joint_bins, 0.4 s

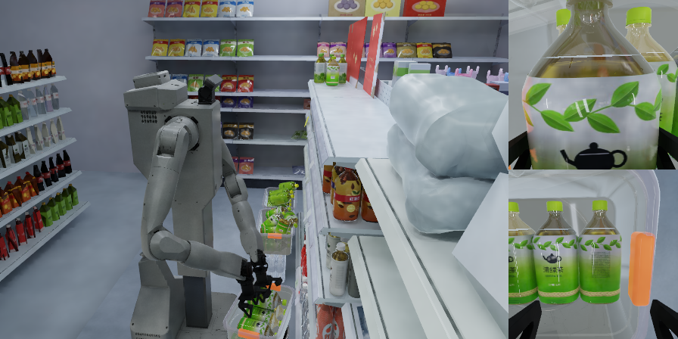R joints 4 -41 44 88 -84 -26 -45, 339 -259 -830, 20 -4 -98, -22 -98 0, 89. L joints 23 11 -82 -53 82 23 -36, 376 -34 -926, 19 -5 -98, -23 -97 0, 89. Torso joints -239. Base. Camera 537 -1691 385, -12 93 -34, 99 13 0

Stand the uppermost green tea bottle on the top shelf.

128 128 128 128 128 128 128 252 128 122 126 141 125 125 134 251 128 128 128 128
